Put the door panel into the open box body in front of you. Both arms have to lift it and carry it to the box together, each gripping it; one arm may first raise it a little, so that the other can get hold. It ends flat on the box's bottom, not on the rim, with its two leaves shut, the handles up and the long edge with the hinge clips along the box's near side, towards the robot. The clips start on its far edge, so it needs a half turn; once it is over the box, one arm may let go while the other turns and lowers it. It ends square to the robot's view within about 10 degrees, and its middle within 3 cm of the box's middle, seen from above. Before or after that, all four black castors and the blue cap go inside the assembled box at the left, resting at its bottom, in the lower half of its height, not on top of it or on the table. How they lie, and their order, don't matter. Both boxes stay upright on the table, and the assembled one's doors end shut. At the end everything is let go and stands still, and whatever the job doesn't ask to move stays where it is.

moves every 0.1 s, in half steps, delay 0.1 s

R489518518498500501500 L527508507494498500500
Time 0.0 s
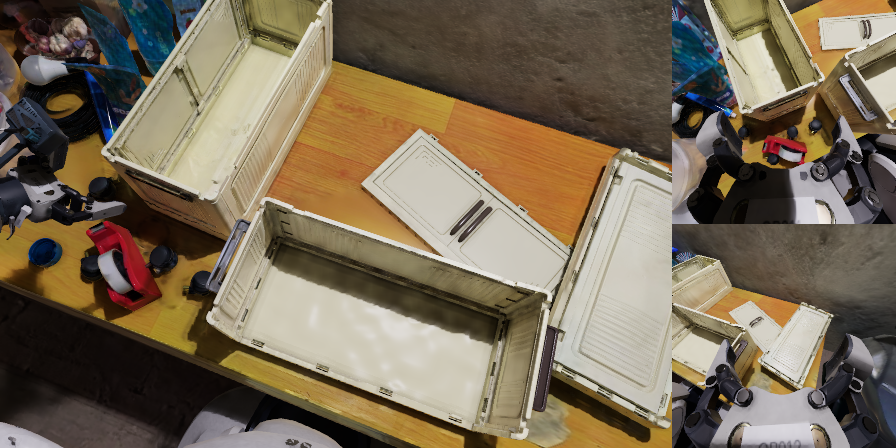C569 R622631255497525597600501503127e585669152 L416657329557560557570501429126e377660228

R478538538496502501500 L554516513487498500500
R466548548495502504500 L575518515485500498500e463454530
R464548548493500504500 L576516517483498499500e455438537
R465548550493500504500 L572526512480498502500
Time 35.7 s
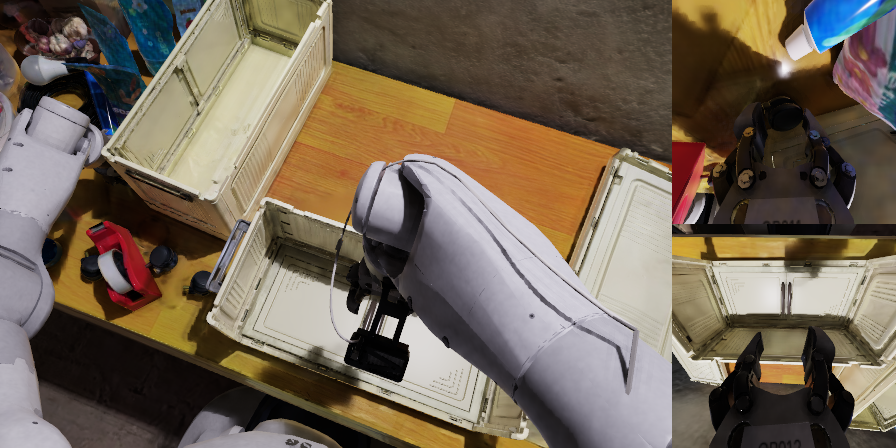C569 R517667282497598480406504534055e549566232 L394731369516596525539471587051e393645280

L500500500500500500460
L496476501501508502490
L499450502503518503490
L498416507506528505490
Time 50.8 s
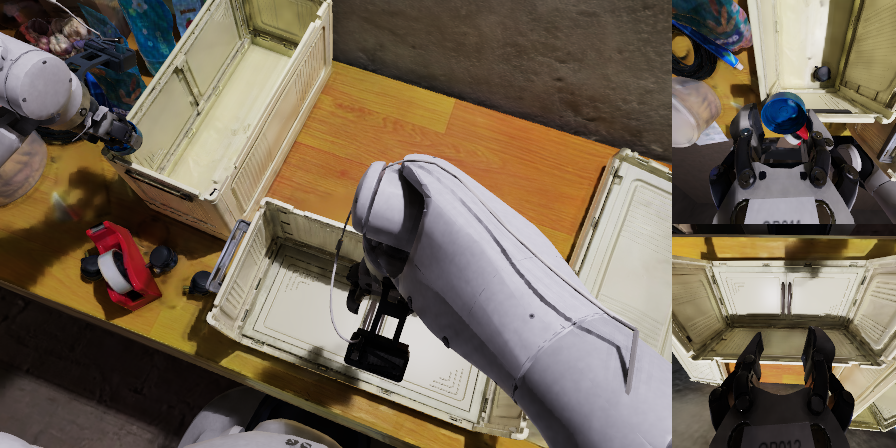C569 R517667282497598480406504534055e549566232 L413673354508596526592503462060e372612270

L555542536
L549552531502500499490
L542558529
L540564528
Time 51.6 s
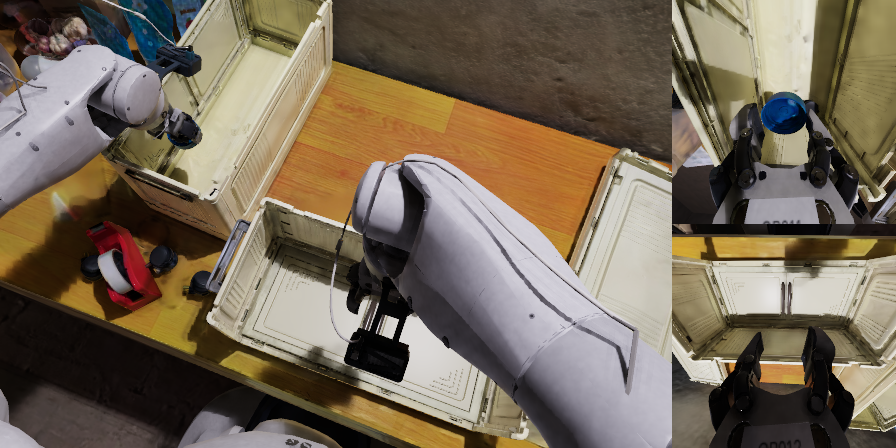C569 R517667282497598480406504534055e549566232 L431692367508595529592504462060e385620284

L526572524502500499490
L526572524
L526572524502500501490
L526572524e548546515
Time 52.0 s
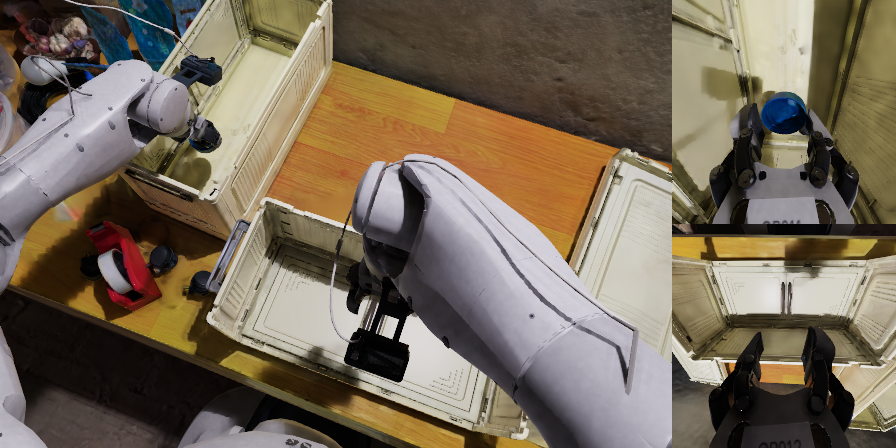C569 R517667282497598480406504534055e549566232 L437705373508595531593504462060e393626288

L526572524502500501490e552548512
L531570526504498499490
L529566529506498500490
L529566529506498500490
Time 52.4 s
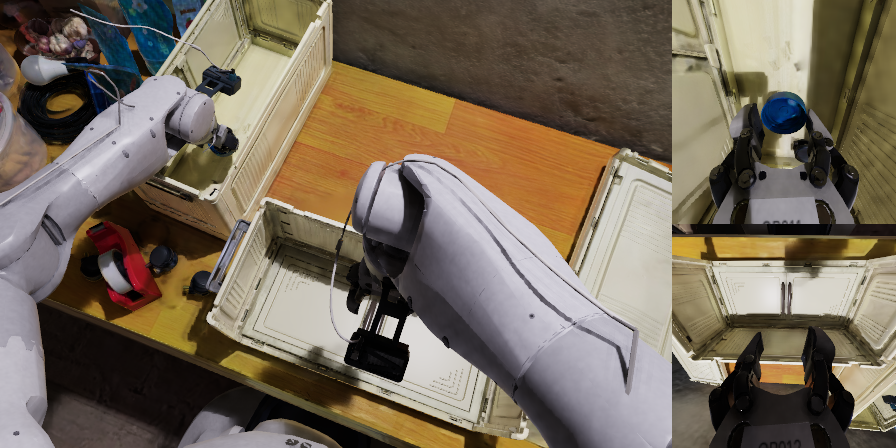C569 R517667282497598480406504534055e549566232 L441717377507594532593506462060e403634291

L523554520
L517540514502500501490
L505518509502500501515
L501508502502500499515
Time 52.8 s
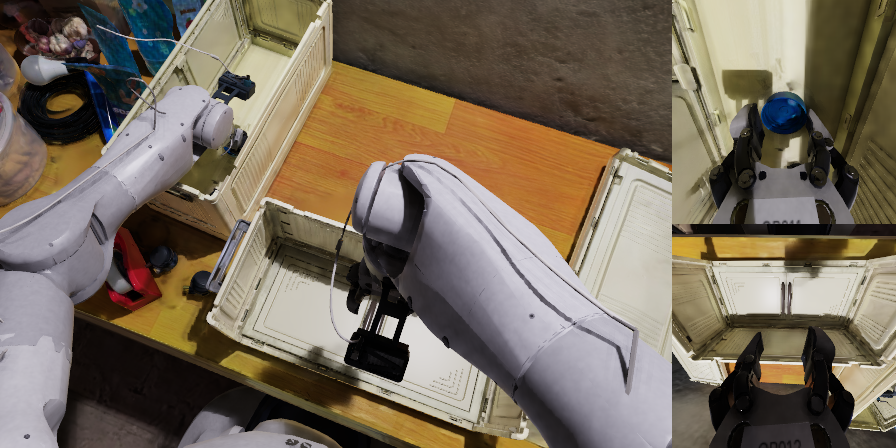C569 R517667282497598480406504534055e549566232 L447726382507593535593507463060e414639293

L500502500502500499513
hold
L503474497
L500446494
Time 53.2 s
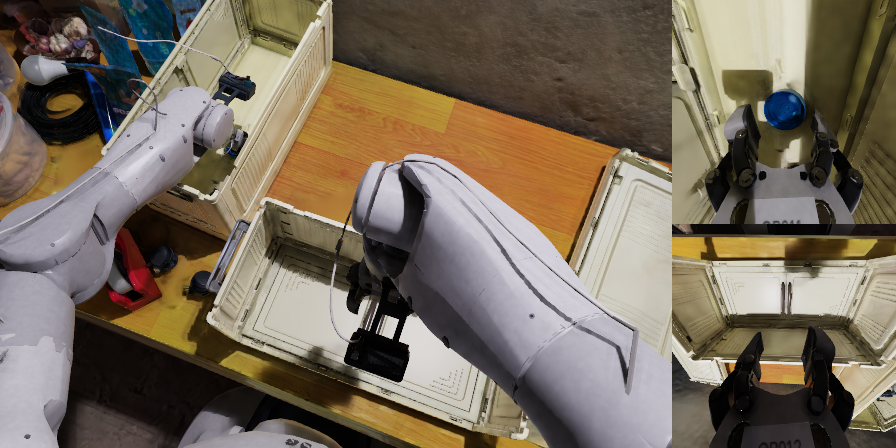C569 R517667282497598480406504534055e549566232 L446726382507593536593507463073e413638292

L491424476
L484418455501504496500
L479418444501506496500
L481416443501506496500e418472462
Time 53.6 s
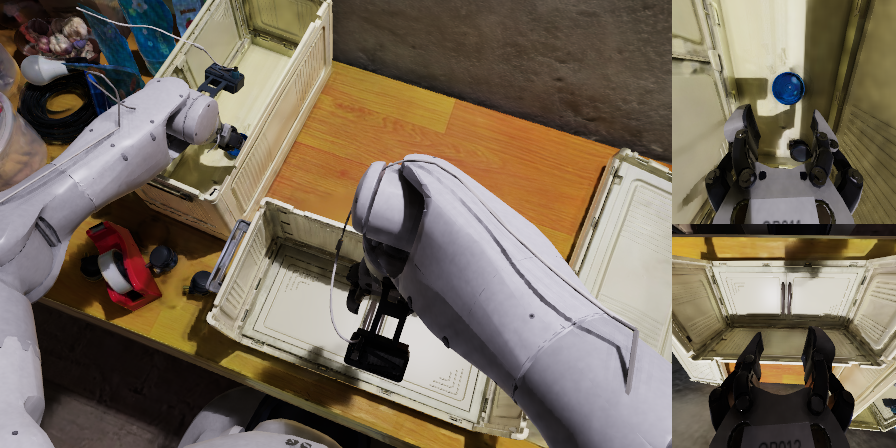C569 R517667282497598480406504534055e549566232 L444714377508593536593506463073e401633290

L489414443501508496500e428474461
L489416443501506496500
L490420440501506498500
L490418440501508498500
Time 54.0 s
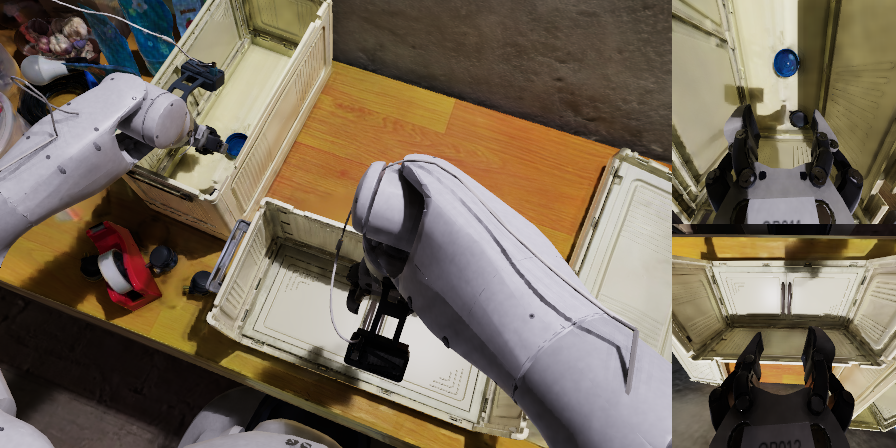C569 R517667282497598480406504534055e549566232 L439695364512593535591504460073e384625282

L491418436501508498500
L490422432501506498500
L496456457
L500484487
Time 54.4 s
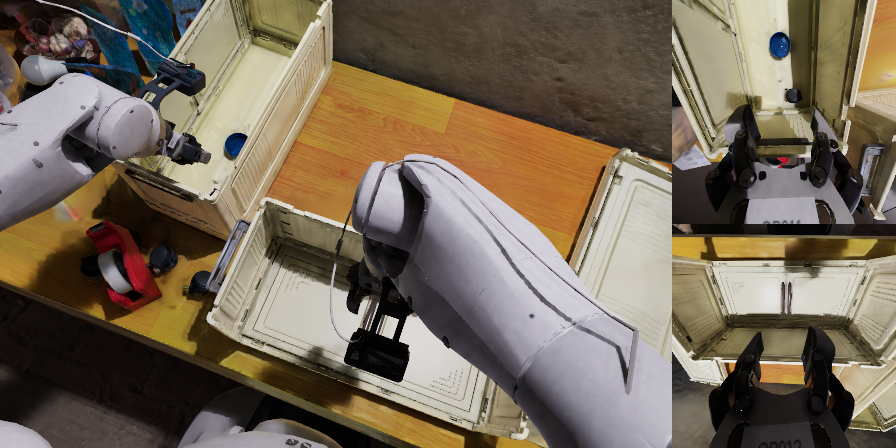C569 R517667282497598480406504534055e549566232 L437680352515593535590502456073e375618274

hold
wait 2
L497488476
L493472454500502500500
L490474438
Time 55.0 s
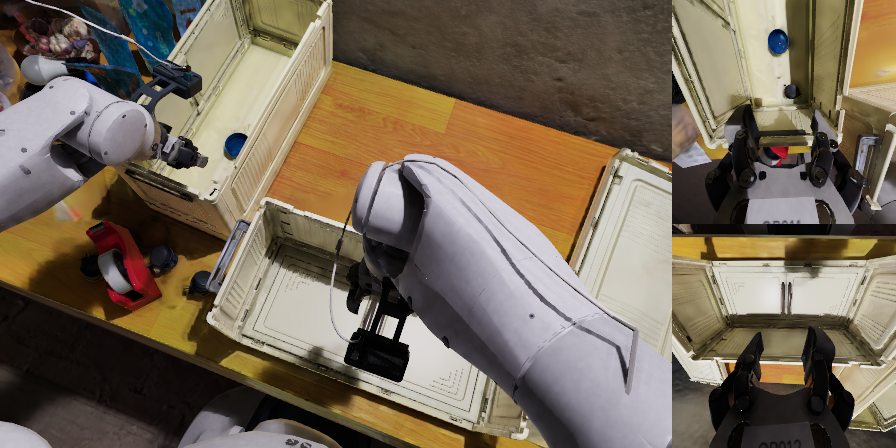C569 R517667282497598480406504534055e549566232 L437679350515593535590502456073e373617272

L489482430502502499500
L491490428
L491510434502504499508
L494530437501506498508
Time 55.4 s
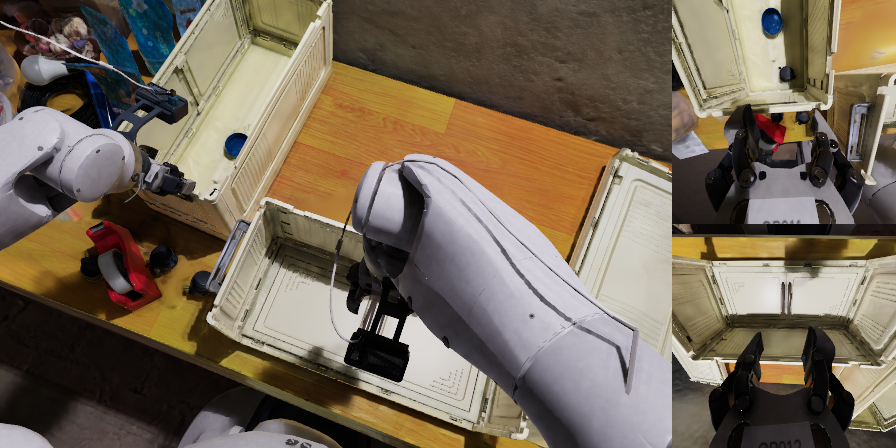C569 R517667282497598480406504534055e549566232 L434674335516592535589502454075e366611261

L491544434500506500505
L492554440498506501507
L495562449498508499507
L494568454498508499505
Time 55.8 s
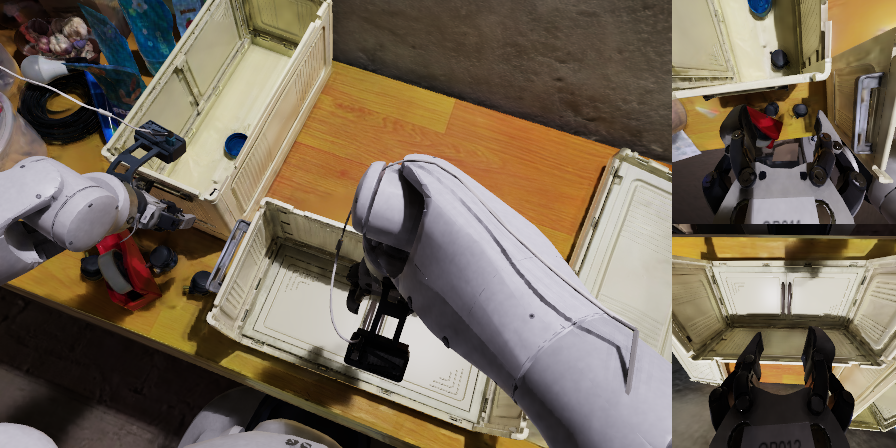C569 R517667282497598480406504534055e549566232 L433681325518592536587502452083e363607254

L495544470
L500546471500506500500
L502556472501510498500
L499574456498512499500
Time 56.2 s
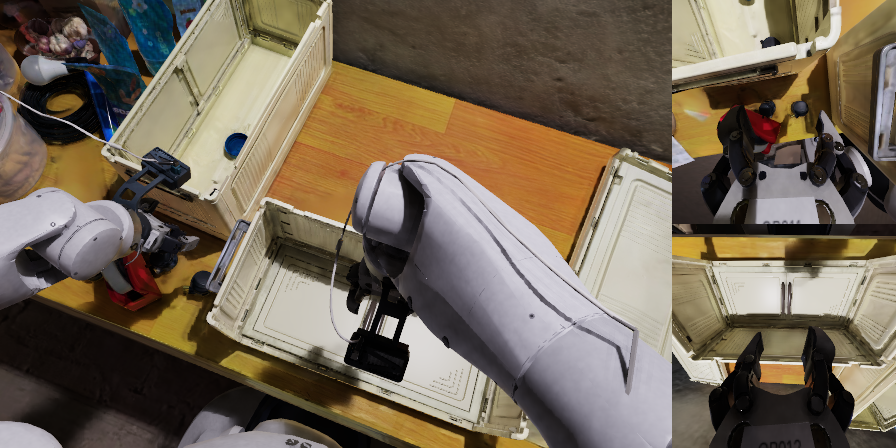C569 R517667282497598480406504534055e549566232 L433692319520591535585502447087e362606252

L498548473498506499500
L502548472498506499500
L505558474501512498500
L503568461498512499500
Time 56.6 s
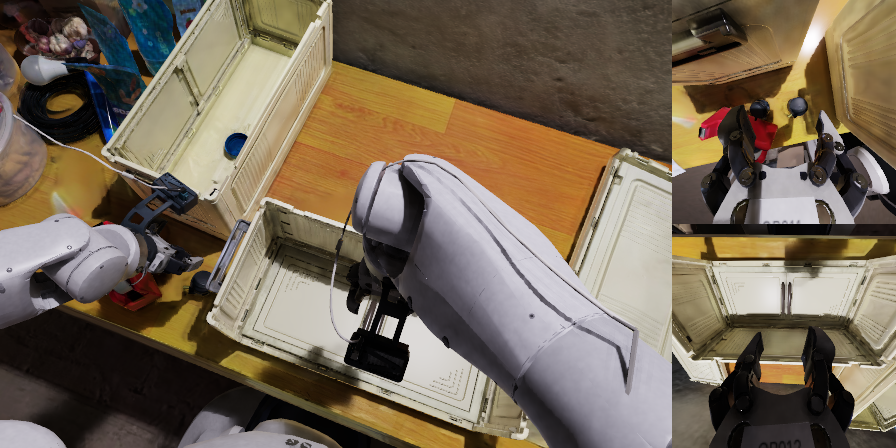C569 R517667282497598480406504534055e549566232 L433702314523591534581501441087e362607252

L500548473498506499500
L502538479499506498500
L501536483499508498500
L502536479498508499500
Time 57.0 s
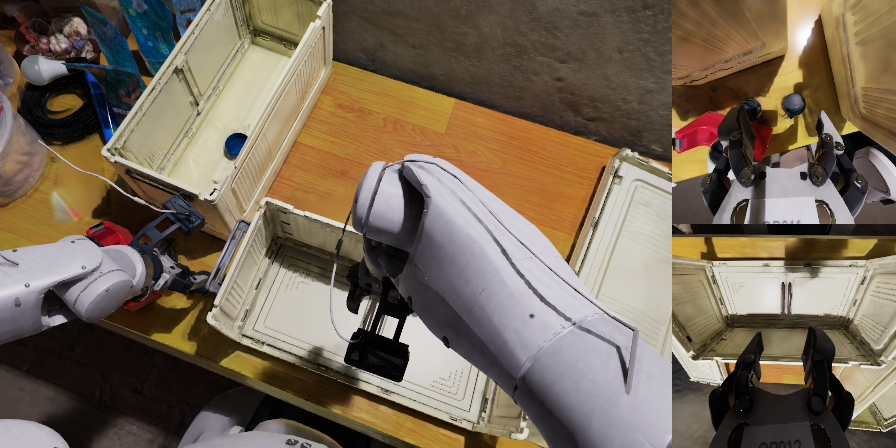C569 R517667282497598480406504534055e549566232 L433711309526591532577501436087e363608254

L502530485499506498500
L502524487
L501520489499504498500
L502516491
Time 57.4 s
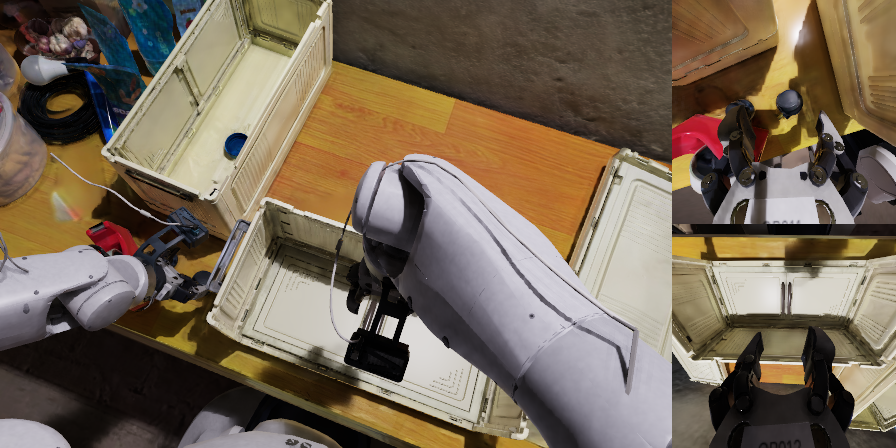C569 R517667282497598480406504534055e549566232 L433716306528591531575500433087e363610255

L500514492
L502512493
L500512494502502499500
L502512493
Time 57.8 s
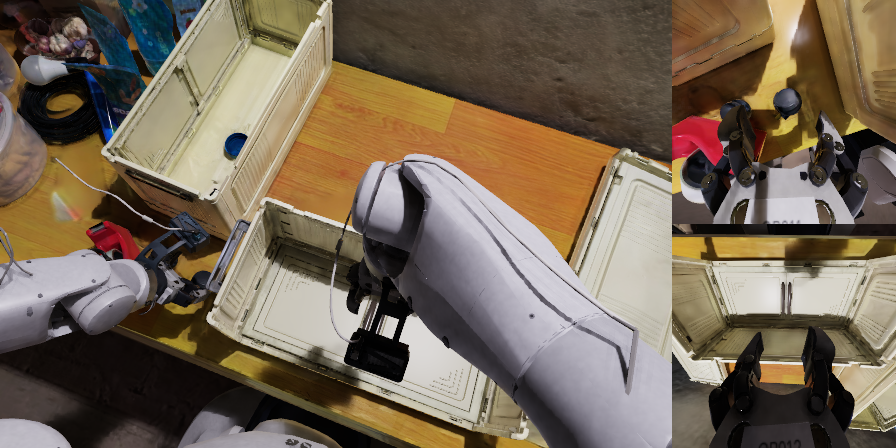C569 R517667282497598480406504534055e549566232 L434718305529591530574499433087e363611255

L500512494499502498500
L501508498
L499504498
hold
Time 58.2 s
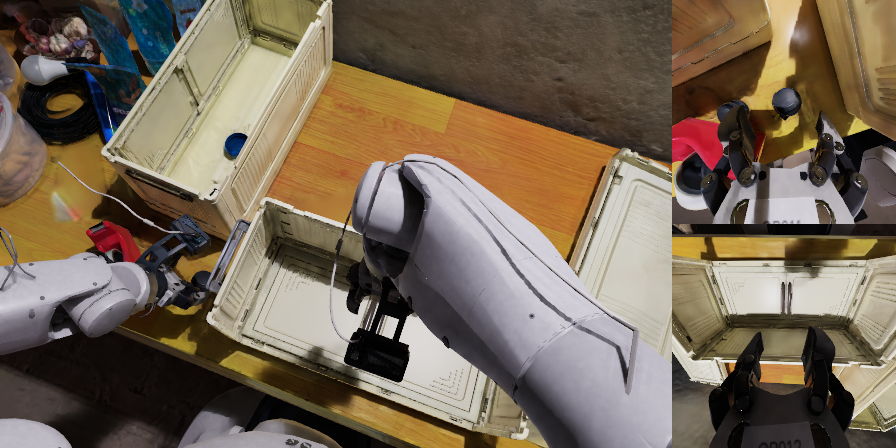C569 R517667282497598480406504534055e549566232 L434720305529591531573499432087e364611255

hold
hold
hold
hold
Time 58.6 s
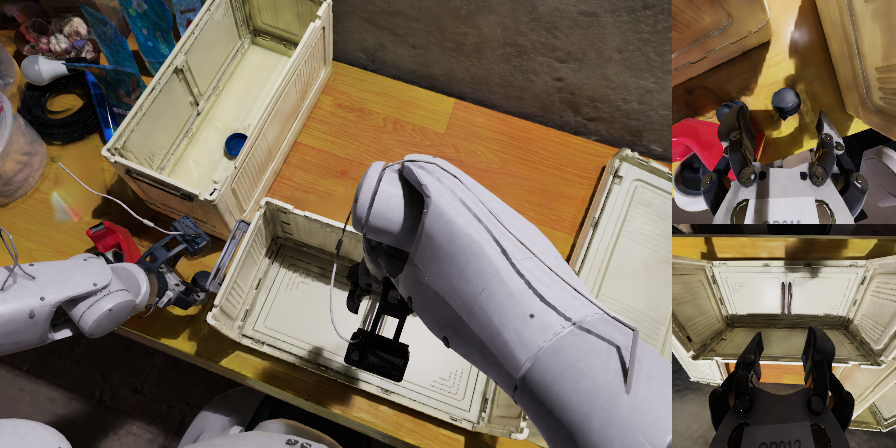C569 R517667282497598480406504534055e549566232 L434720304530590531573499432087e364612256

hold
L504520501
L509540502
L507554504
L506554507
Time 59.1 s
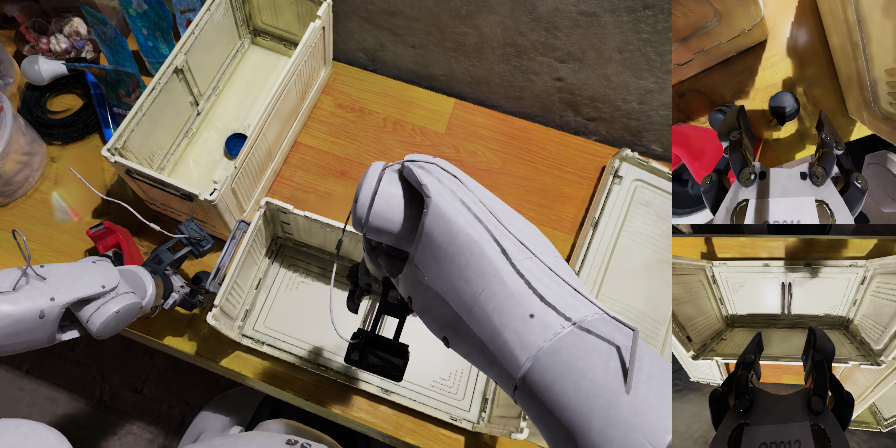C569 R517667282497598480406504534055e549566232 L435723305530590531573499431087e364614257

L502540508
L501526504
L499512504501500502460
L500504500501500502460
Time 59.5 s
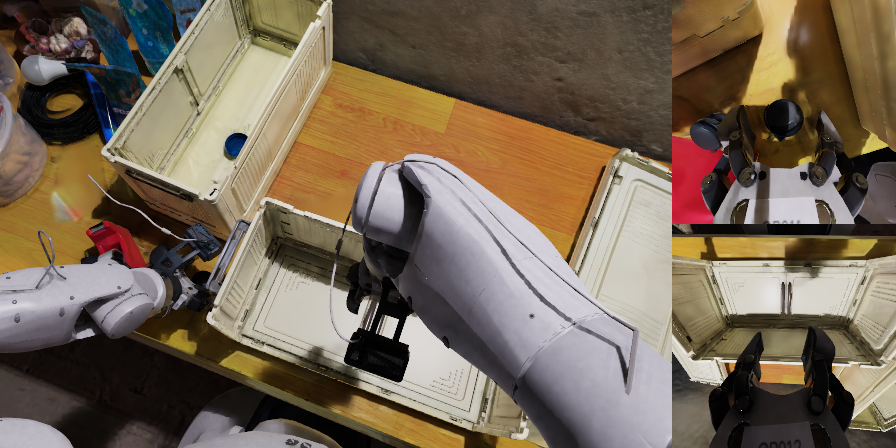C569 R517667282497598480406504534055e549566232 L436732306530590530573499431082e367620261

L498502501500500500460
L498502501498500501460
L498502499498500501460
L498500499498498501460
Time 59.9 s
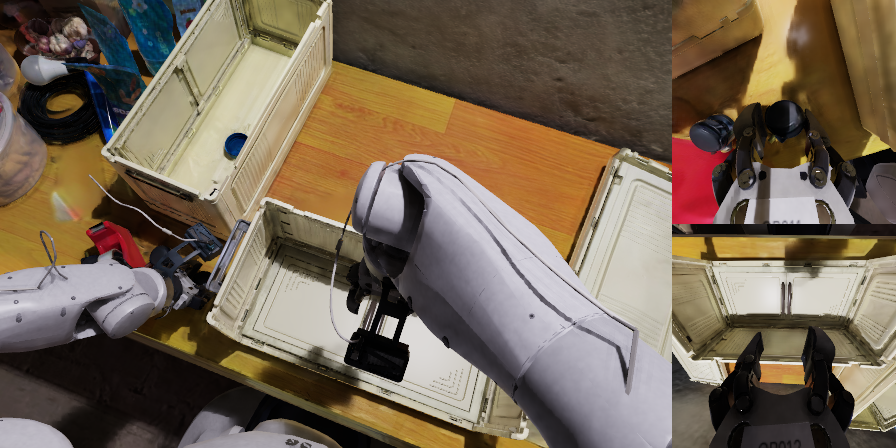C569 R517667282497598480406504534055e549566232 L436732306530590531572499431052e367620261

L498500499498498501460
L497476505
L495448510
L497412524500500500490
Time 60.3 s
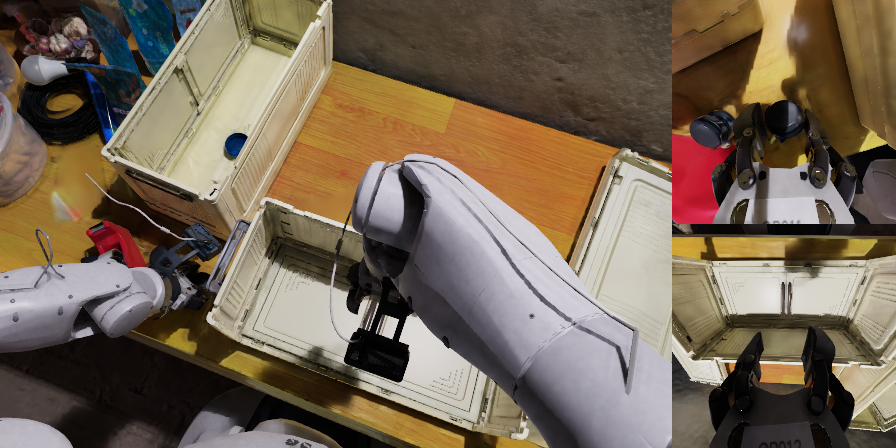C569 R517667282497598480406504534055e549566232 L435730305529591529573498432052e366618260

L498392528
L500382534501498498490
L500382534499498498490
L498384536
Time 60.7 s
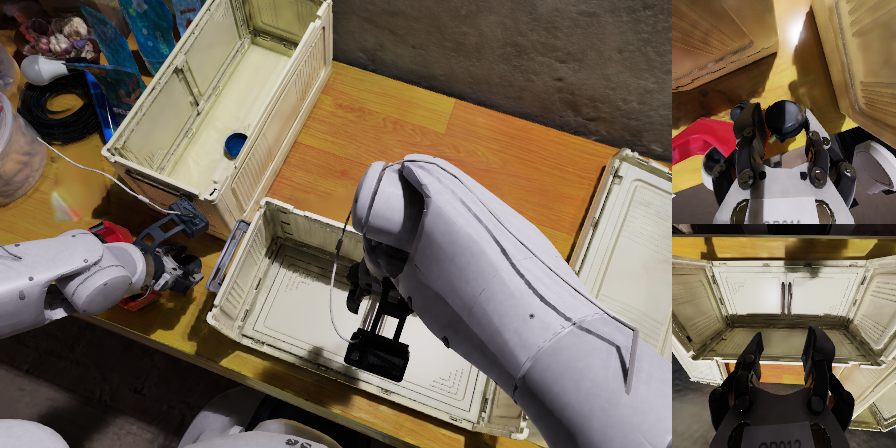C569 R517667282497598480406504534055e549566232 L434710309529592527574496433052e363609254

L499382540501500498490
L502384541499500498490
L504386549
L510392562502498499490
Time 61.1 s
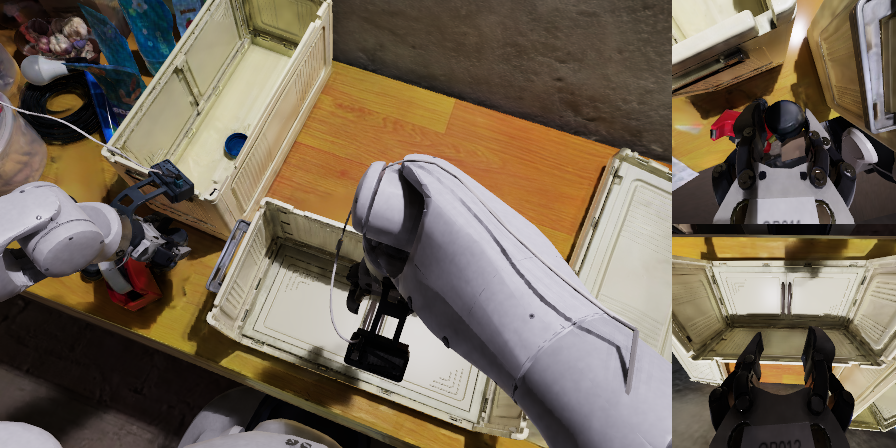C569 R517667282497598480406504534055e549566232 L434689315530593524574494433052e362604250

L512398569500496500490
L512436548
L507472523
L501496502
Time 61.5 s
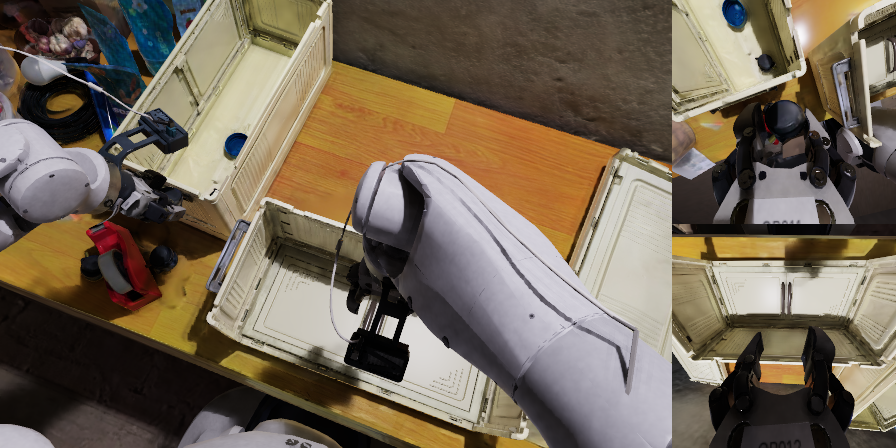C569 R517667282497598480406504534055e549566232 L435674324529593524575494434052e363607254

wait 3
L507486525498500499490
L512474548496498499490
L521482569498498499490
L522498573496498499490
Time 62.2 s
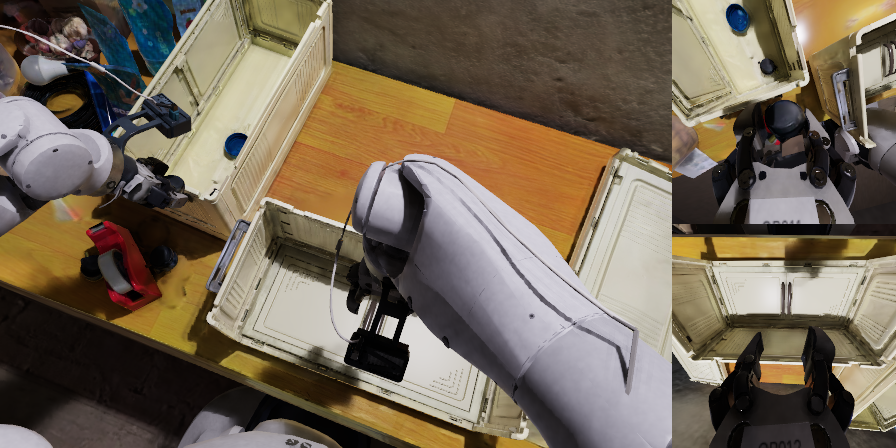C569 R517667282497598480406504534055e549566232 L437671330529593522575492435052e366609260

L524510572494498500490
L514504546
L511520538498498499490
L509538545494496500490
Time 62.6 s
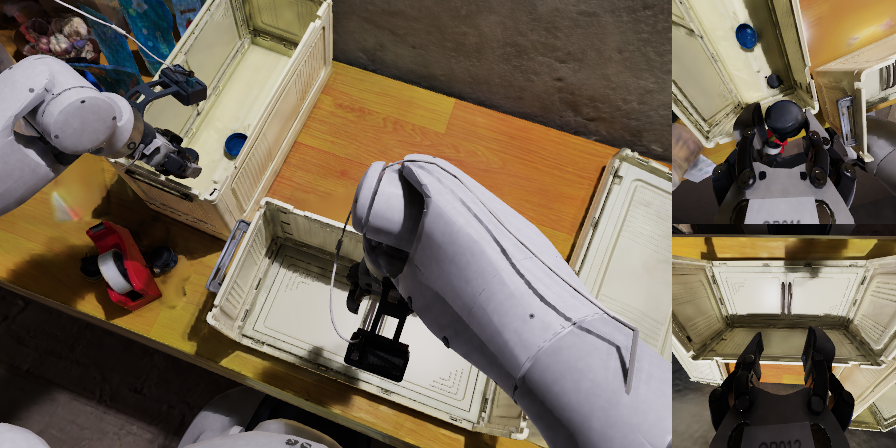C569 R517667282497598480406504534055e549566232 L440672341529594519576490436051e372615270

L514552552492496500490
L505536530
L502542520496498499490
L501558525496498499490
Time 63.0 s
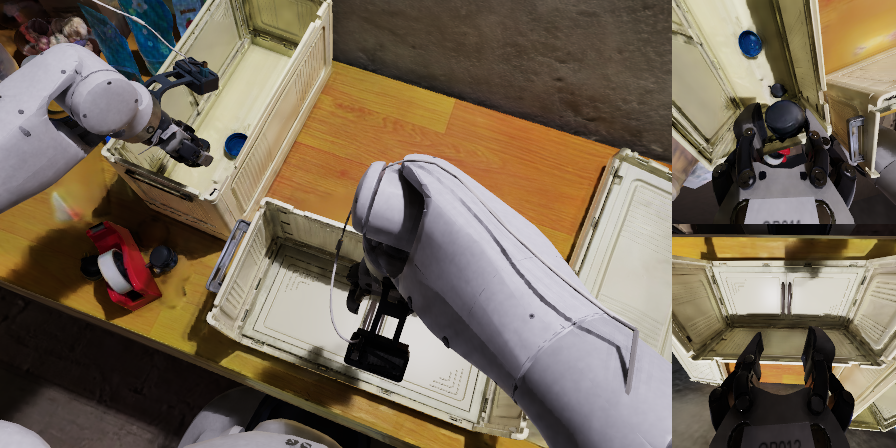C569 R517667282497598480406504534055e549566232 L442679350528594517577488438051e378620277

L505576530494498502490
L503550518
L502548514496498499490
L501560518496498499490
